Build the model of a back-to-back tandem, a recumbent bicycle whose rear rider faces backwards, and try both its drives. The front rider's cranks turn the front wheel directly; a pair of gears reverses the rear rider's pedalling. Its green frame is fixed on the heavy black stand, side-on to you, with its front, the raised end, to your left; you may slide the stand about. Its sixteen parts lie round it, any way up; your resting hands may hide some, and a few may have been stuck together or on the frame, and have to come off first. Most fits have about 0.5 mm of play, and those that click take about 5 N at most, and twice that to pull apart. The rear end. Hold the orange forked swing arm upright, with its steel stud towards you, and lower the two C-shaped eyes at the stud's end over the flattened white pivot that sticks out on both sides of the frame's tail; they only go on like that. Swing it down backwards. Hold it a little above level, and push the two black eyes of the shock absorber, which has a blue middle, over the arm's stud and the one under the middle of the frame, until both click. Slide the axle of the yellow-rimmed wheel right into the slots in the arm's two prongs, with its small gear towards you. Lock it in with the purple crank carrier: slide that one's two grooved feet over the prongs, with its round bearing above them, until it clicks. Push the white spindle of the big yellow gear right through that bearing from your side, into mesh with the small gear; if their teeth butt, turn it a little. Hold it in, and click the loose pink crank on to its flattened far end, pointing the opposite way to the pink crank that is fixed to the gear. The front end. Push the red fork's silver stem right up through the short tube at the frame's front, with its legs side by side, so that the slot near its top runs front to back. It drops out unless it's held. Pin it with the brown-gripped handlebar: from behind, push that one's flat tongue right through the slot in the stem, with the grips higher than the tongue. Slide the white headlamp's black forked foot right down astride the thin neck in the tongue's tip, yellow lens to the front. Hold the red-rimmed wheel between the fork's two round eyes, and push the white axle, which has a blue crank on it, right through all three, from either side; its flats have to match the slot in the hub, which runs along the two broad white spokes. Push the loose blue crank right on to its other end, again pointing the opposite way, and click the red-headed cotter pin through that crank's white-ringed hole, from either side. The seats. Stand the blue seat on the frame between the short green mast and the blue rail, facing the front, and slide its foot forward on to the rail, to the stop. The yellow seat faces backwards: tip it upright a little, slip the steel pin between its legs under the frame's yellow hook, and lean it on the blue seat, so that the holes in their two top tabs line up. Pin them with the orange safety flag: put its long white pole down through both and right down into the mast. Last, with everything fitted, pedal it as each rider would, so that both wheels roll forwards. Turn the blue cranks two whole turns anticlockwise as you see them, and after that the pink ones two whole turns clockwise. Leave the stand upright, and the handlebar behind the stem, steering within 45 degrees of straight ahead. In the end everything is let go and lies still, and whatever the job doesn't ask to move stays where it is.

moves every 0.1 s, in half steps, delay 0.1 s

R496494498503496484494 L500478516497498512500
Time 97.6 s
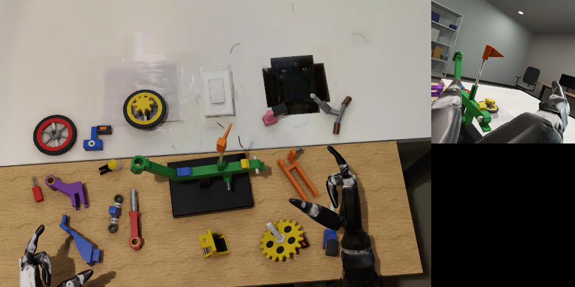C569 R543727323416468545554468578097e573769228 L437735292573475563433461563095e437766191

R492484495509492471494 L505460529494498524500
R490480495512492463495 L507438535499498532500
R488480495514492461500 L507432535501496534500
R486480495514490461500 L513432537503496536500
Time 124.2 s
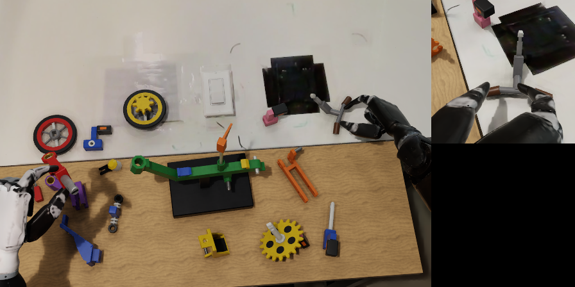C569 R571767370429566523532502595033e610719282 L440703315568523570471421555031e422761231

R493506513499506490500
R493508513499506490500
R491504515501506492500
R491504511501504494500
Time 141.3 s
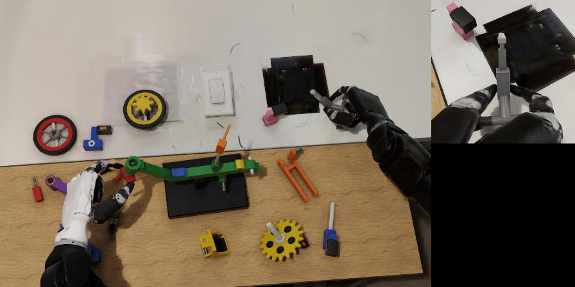C569 R562769377436572526538500593013e601713291 L459741327575541551448489585032e467764243

L504510498
L504510498
L504510498
L504510498
L504510498
L504510498
L502510498
L504510498
L504510498
L504510498
L502508498494498497490
L500508498492496495490
L500506498496492496490
L500506498500488498490
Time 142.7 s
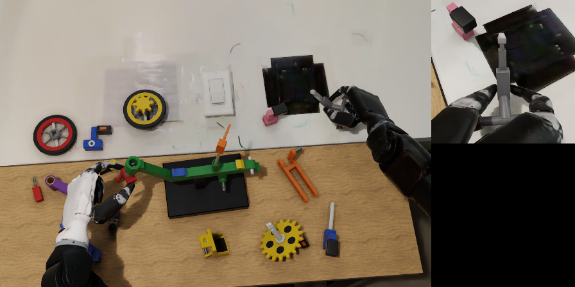C569 R562769377436572526538500593013e601713291 L459741327575541552447491584032e468764243

L502506500500486498490
L502508500500486498490
L500506500502488498490
L500506500500488498490
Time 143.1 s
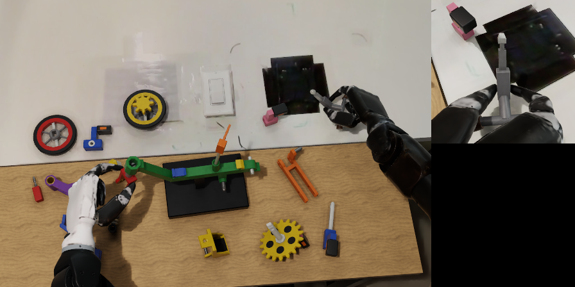C569 R562769377436572526538500593013e601713291 L459741327571540558441489580032e472764242

L500506500498498498490
L500506500496506498490
L500506500494512497490
L498506500494512497490
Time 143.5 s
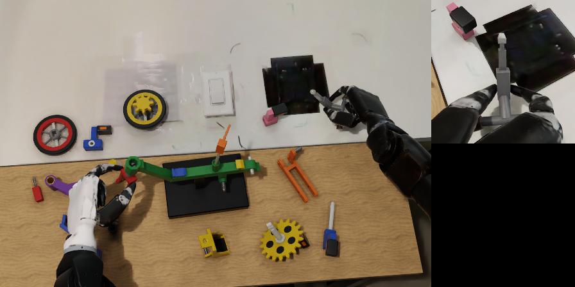C569 R562769377436572526538500593013e601713291 L460741327571540557441490580032e472764242

L498506500494512499490
L498504500494512499490
L498504500494514497490
L500504500494514497490
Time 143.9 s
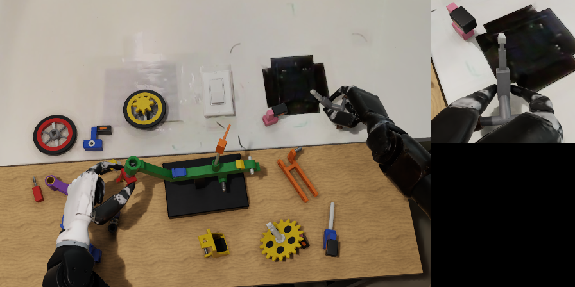C569 R562769377436572526538500593013e601713291 L459741327576541551448491585032e467764244

L498504500494512497490
L498504500496512498490
L500504500496512500490
L498504500496512500490
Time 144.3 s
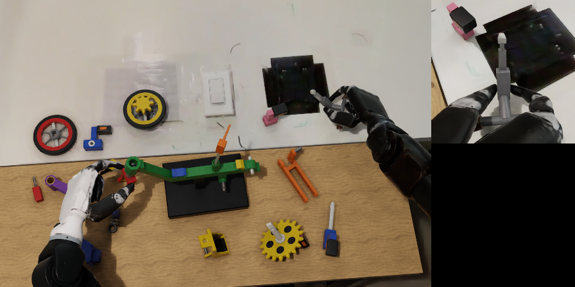C569 R562769377436572526538500593013e601713291 L460742327580542542456494590032e462764246

L500502500498502500490
L500504500500492500490
L500504500500488498490e515506485
L500504500502486498490e518506484
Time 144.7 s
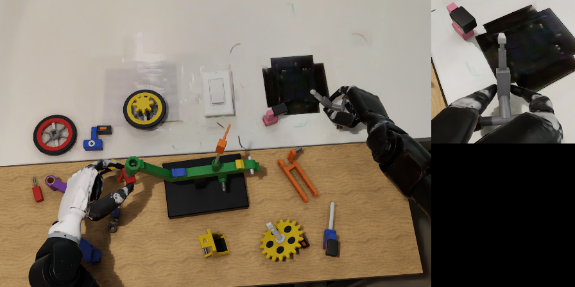C569 R562769377436572526538500593013e601713291 L460742327580542543455494589032e462764246

L500506500502486500490
L500506500500486498490
L502506500500490496490
L500504500498494498490
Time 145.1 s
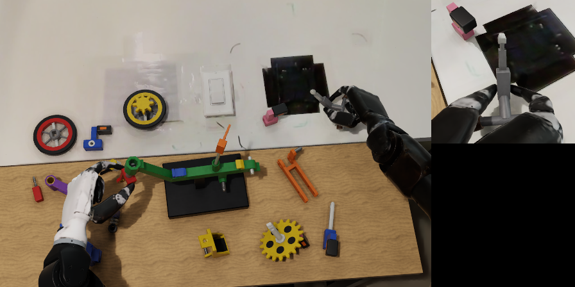C569 R562769377436572526538500593013e601713291 L460742327576542550449491585032e465764244

L500504500
L500504500
L500506500
L500506500
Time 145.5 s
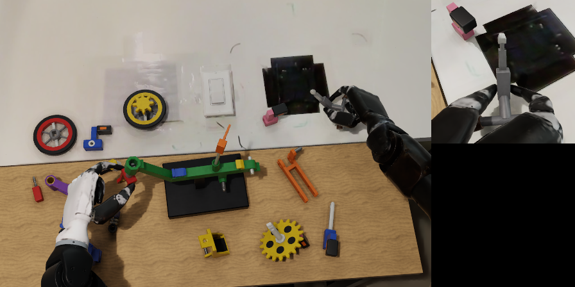C569 R562769377436572526538500593013e601713291 L460742327575542551448492585032e466764243

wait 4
L498500500502496500490
L500496500502492500490
L500496500504490500490
L500494500504488500490
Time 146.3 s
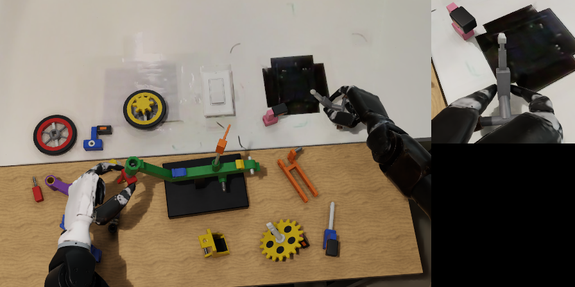C569 R562769377436572526538500593013e601713291 L460742327573541554444492583032e468764242

L500492500502494500490
L502488502502502500490
L502490502500508500490e495494516
L500490500500512500490e486494519
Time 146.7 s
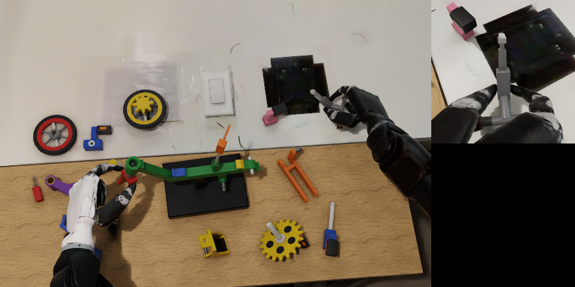C569 R562769377436572526538500593013e601713291 L460742327573542555443492582032e470764242

L500488502500512500490
L500488502500512500490
L500490500500512500490
L500488502500512500490
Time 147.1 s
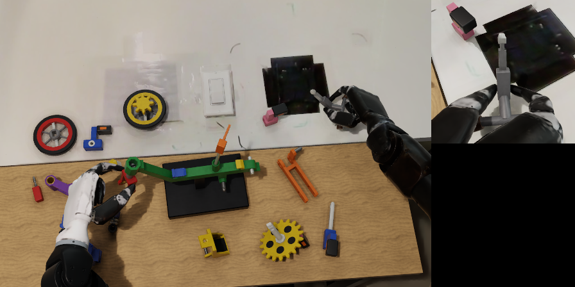C569 R562769377436572526538500593013e601713291 L460742327576542549448495585032e467764245

L502486502500510502490
L502484502502508500490
L502484502504500500490
L504482502506494501490
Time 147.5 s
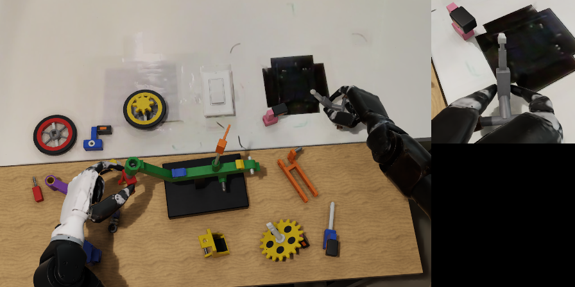C569 R562769377436572526538500593013e601713291 L460742327579543544453497588032e464763246

L504482502508490501490
L504484502508490501490
L504486502506494499490
L504488502
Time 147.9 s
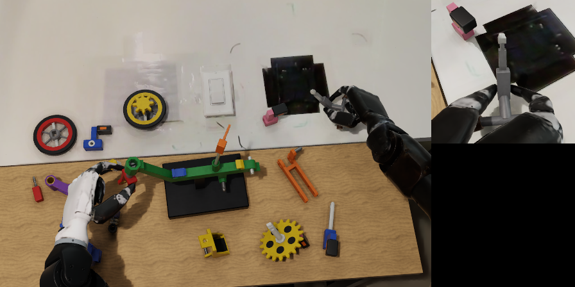C569 R562769377436572526538500593013e601713291 L460741327576543549447495585032e467763245

L502490502
L502488502
L502488502
L502490502
L502492502
L500496500
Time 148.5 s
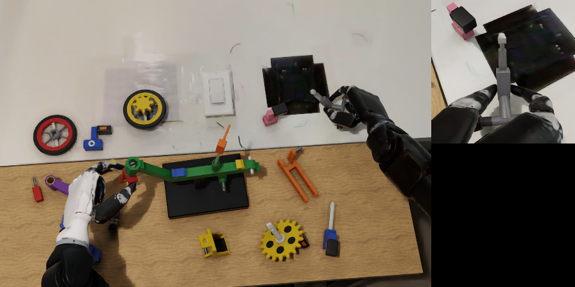C569 R562769377436572526538500593013e601713291 L460740327576542550447494585032e468763245

hold
hold
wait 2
L500492502
L500486502
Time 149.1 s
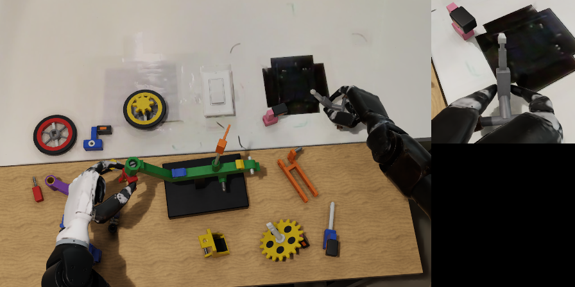C569 R562769377436572526538500593013e601713291 L460740327576542550447494585032e468763246

L502482502
L504476502
L506470503
L508464503
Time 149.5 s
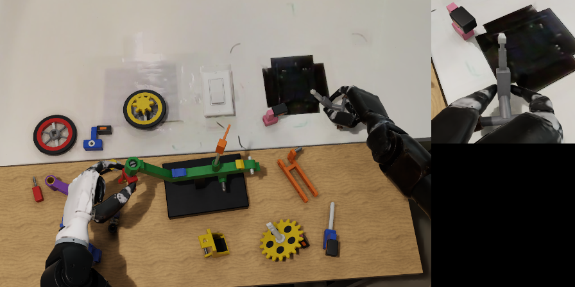C569 R562769377436572526538500593013e601713291 L460739327576544549447496585032e468763247

L508460505506500501490
L508458505508500501490e504488522
L506464505508500499490e504490516
L502470504508500499490
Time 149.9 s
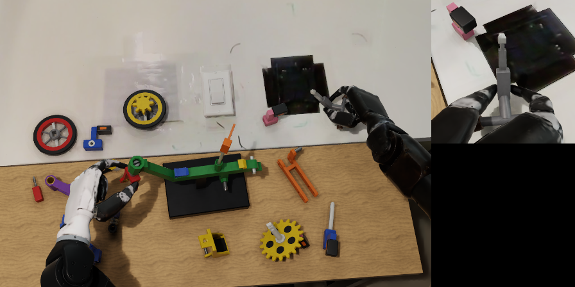C569 R562769377436572526538500593013e601713291 L462737326576545547449497586032e468762249

L498474504508498499490
L498474504508498499490
L498474504508498499490
L498474504508498499490
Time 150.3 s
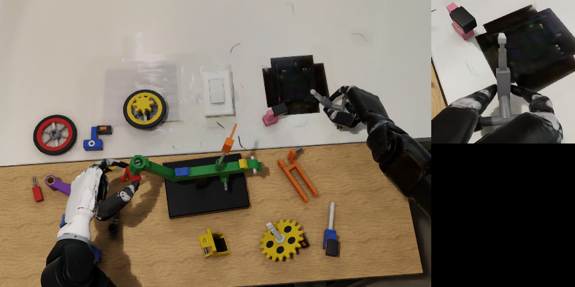C569 R562769377436572526538500593013e601713291 L462737327576544547449497586032e467761250

L498478504508498501490
hold
hold
hold
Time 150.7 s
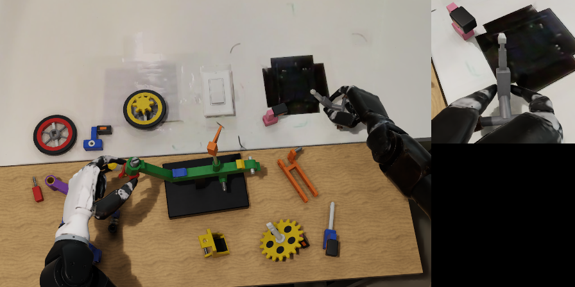C569 R562769377436572526538500593013e601713291 L462733327576542549448494585032e467761250

R471490505496492502493 L500502500
R445480509492486503493
R428464515494482501493
R414458514496478502493
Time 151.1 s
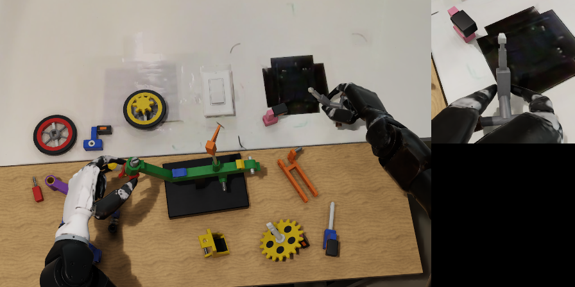C569 R557767378435573519532504595013e597711294 L462733327576542550448494585032e467761250

R416458514498478500493
R423458511501478494493
R421458507501476490493
R421458505501476488493
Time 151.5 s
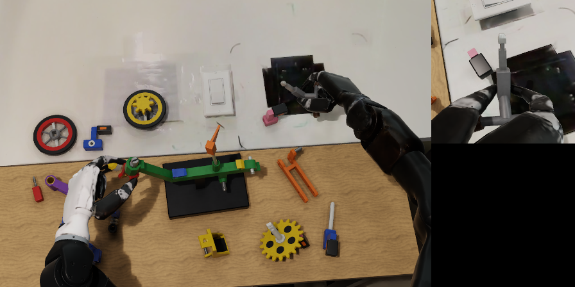C569 R543761379435576507518506598013e589706299 L462733327576542550448494585032e467761250

R421458503503476486493
R418458498503476484493
R424462495503478484493
R425460491503480486493
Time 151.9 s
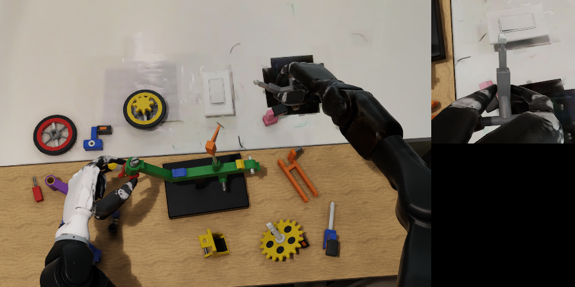C569 R530755379442581499505504600013e581701303 L462733327576542550448494585032e467761250

R427462489503482486493
R425462487503482486493
R445474489503488492493
R447472485503490494493
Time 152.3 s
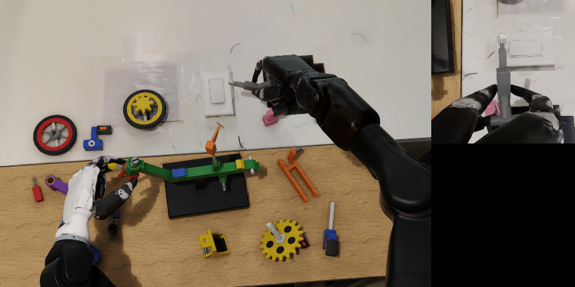C569 R516748377450586494493502600013e573695305 L462733327576542550448494585032e467761250

R444470481503488492493
R434462478503486492493
R451470485502492496493
R450472479502492498493e476464504
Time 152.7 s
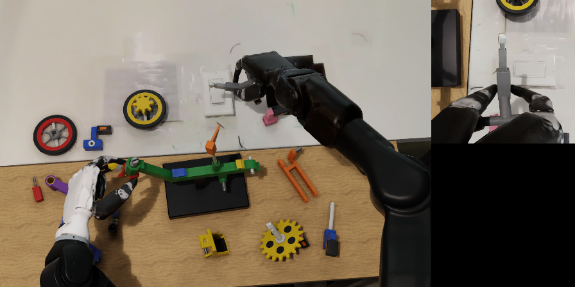C569 R507743373454588493487501599013e568690306 L462733327576542550448494585032e467761250

R446470473502492498493e474460502
R438460472504490496493
R455464484504494500493
R454470474502492500493
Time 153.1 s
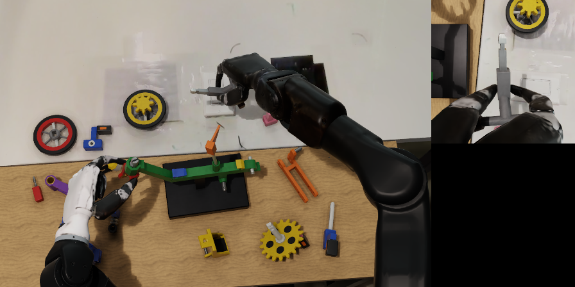C569 R499739369456589491482501598013e564684306 L462733327576542550448494585032e467761250

R451470465502492498493
R442462458504490498493e474452496
R458470472504492500493e478454496
R465472465506490497493
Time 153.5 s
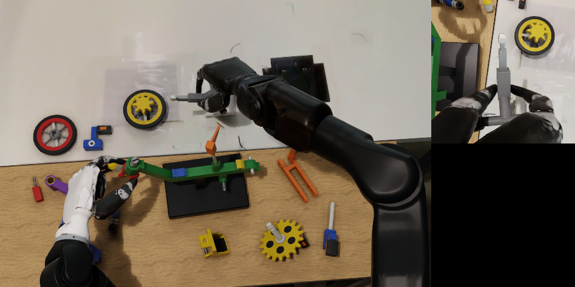C569 R491734363456589490479501598013e562679306 L462733327576542550448494585032e467761250

R462472452509488493493
R457470440507484493493
R473474465507490495493
R481480462511488493493e479446486
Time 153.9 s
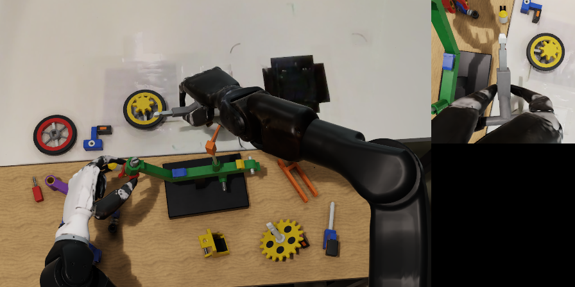C569 R484729353460591490470498595013e558669305 L462733327576542550448494585032e467761250

R489490451511486489493e478440482
R487488445511482487493
R484484458511486491493
R491490467509488493493
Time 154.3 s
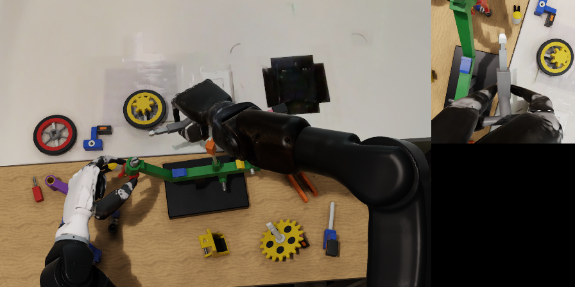C569 R482728345466594493462493592013e555661302 L462733327576542550448494585032e467761250

R501498472507490493493
R504500476505492492493e479464484
R504500482505494494493e476462482
R498494484507494495493
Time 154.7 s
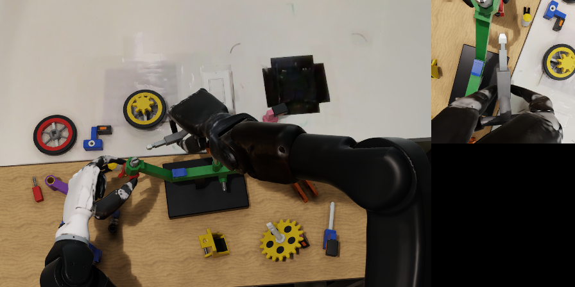C569 R483729341471596494458493590013e553656300 L462733327576542550448494585032e467761250

R496494482507494495493
R498498482504494496493
R500500482504494496493e475472484
R501502490e475476484
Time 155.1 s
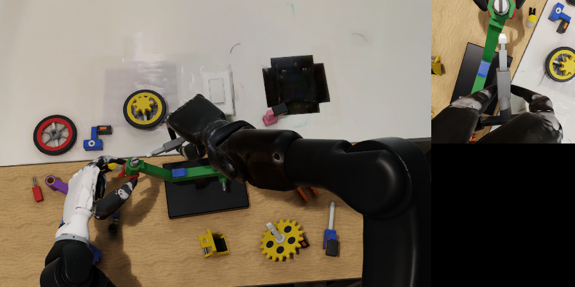C569 R483729337473596496454491588013e550652298 L462733327576542550448494585032e467761250

R497496494
R492494497
R496498498
hold
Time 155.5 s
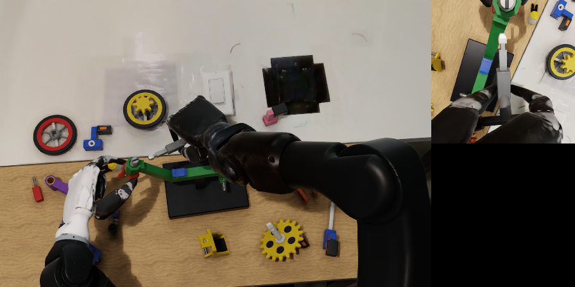C569 R483729337475597497453490588013e548649297 L462733327576542550448494585032e467761250

hold
hold
R492500497505504507493
R488502497511510515493
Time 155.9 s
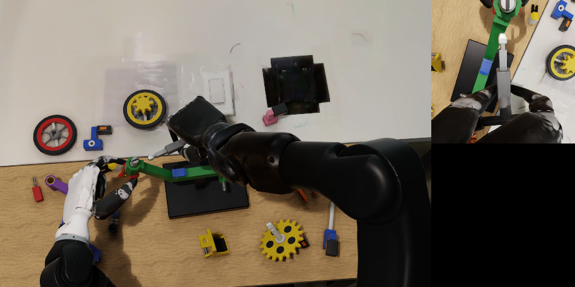C569 R483728337474597498453489588013e548649297 L462733327576542550448494585032e467761250

R491506493507506509493
R493508489502502502493e471488487
R497506494e471484485
R496500496
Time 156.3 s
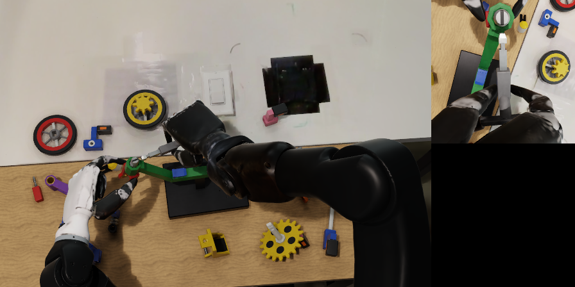C569 R481729336469595504458483589013e546649296 L462733327576542550448494585032e467761250

R494496497
hold
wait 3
R500500502500502502493
hold
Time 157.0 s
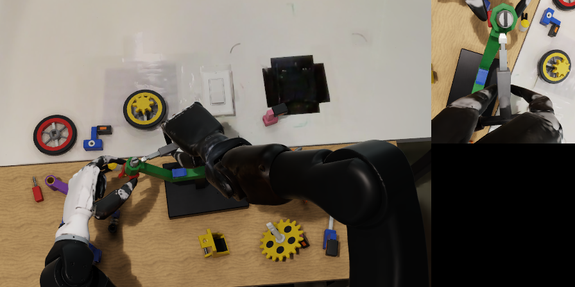C569 R480729336469595504458482589013e544648295 L462733327576542550448494585032e467761250

Re487492493
Re487492493
hold
hold
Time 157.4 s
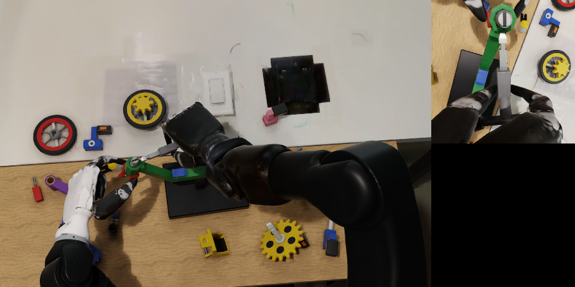C569 R480728336468595504458482589013e543648295 L462733327576542550448494585032e467761250

hold
R496498500
R490496497500498500493
R486496495
R486496495e468486481
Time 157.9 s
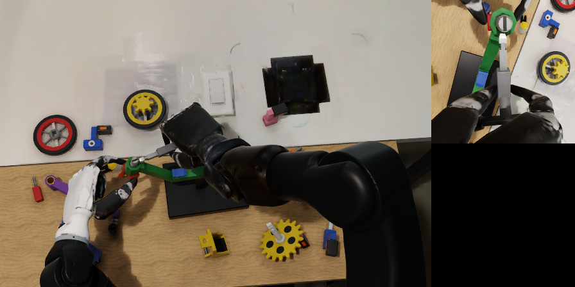C569 R479728335468595504458482589013e541647294 L462733327576542550448494585032e467761250

R490498497e469486483
R492494497
R494496497
R496498498
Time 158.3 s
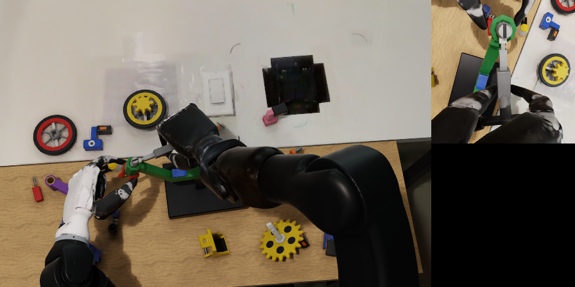C569 R478728335468595504457482589013e538646292 L462733327576542550448494585032e467761250

hold
hold
R489496493
R479494490
R473492485
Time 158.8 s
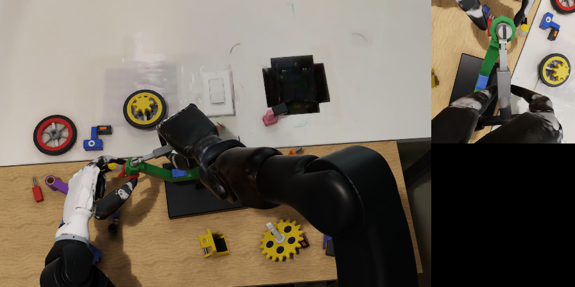C569 R477728334468595504458483589013e537645292 L462733327576542550448494585032e467761250

R473492483
R481494488e472490481
R483496488e472490481
R483494488
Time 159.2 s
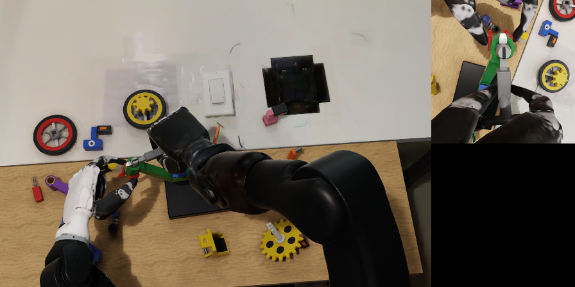C569 R474727332468595503458483589014e534645290 L462733327576542550448494585032e467761250

R485496491
R487496491
R485496489
R489496491
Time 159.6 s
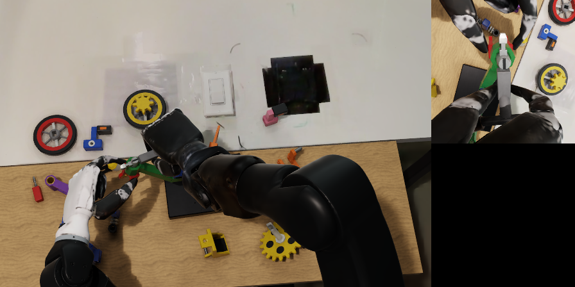C569 R471726331468595504458482589014e531644288 L462733327576542550448494585032e467761250

R492498495
R492498495
R492498495
R492498495
R492498495
R492498495
R492498495
R494498495
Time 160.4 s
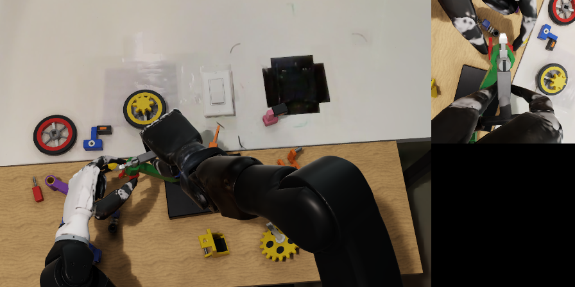C569 R471726331469595504458482589014e530644288 L462734327576542550448494585032e467761250

R494498495
R494498495
R496498496
R496498496
R496498496
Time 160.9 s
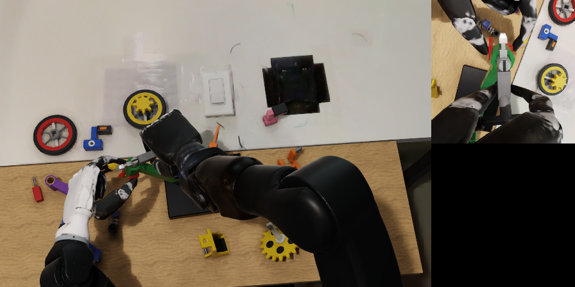C569 R471726331469595504458483589014e530644288 L462734327576542550448494585032e467761250

R496498498
R496498498
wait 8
R502500500500500498493 L498500500500500498529
R508502501 L498500500500500498529
R506502503502500498529 L500500500500500500517
R506500505502500498529 L484518502494492501505e508500499
R506500505502500498516 L482518500494494499500
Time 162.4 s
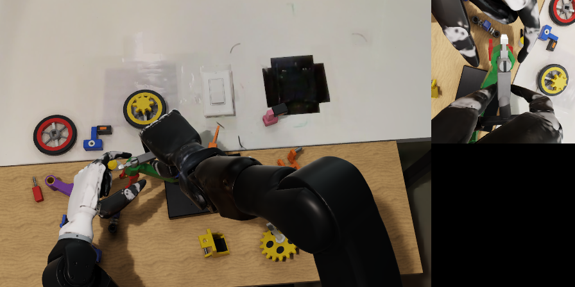C569 R468724329466594503456482588028e530643287 L464731327577541549450491586047e468760251

R525508516503506494505 L490512499
R528512521503508494500 L492508499
R528512521503506494500 L496506500
R521510514502504496500 L498504500
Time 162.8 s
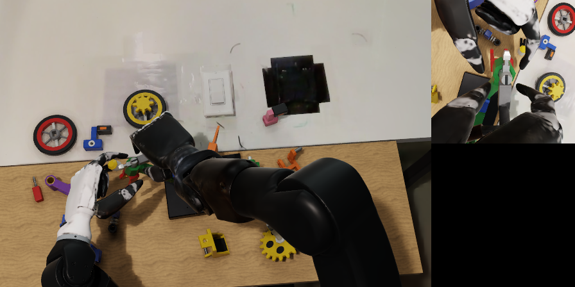C569 R468724329467594503456481588030e530643287 L463731327577541550449492586047e468760251

R513506507
R508504505
R506504503 L472500493
R504502502 L447500487
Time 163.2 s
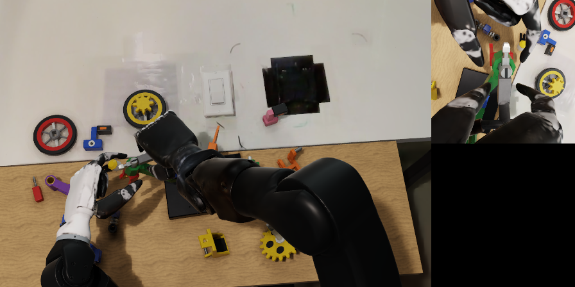C569 R469725330468595504456481588030e530643287 L463731327577540549449492586047e467761251

R510476501e503478486 L429508509497500508500
R518450498e516458477 L431510534497500512500
R510452499 L457504528499500508500
R509446509501498506500 L466502537499504510500e479482530
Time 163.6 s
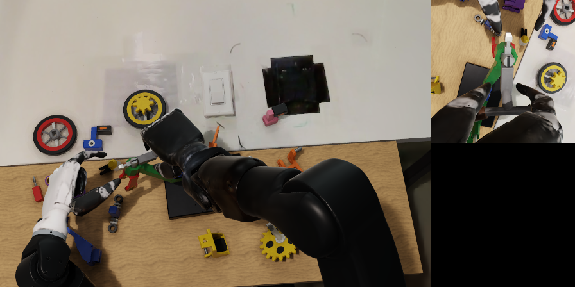C569 R473722330469595505457482588030e532640286 L452734329576544548450493586047e455761252

R517444512499494510500 L465510551499508516500e472476538
R525436516499494512500 L460510563499508516500
R538434524500492516500 L459522552495508516500
R546434526500490520500e605492520 L464536543492512517500
